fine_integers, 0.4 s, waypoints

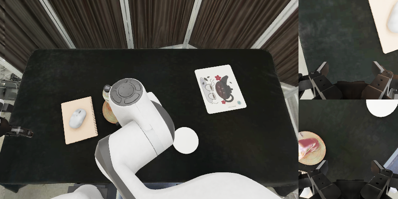R 286 46 201, -2 1 -100, -82 -58 1, 85. L 253 521 146, 0 0 -100, -2 -100 0, 84. Camera 147 -12 854, 37 2 -93, 5 -100 0
28644,4569,20099,27893,-14435,-289,8495,25324,52060,14572,-31406,310,-8,8447

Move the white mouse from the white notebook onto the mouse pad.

28438,10293,18071,28650,-12791,-178,8497,23727,54300,14955,-31411,-88,-6,8479
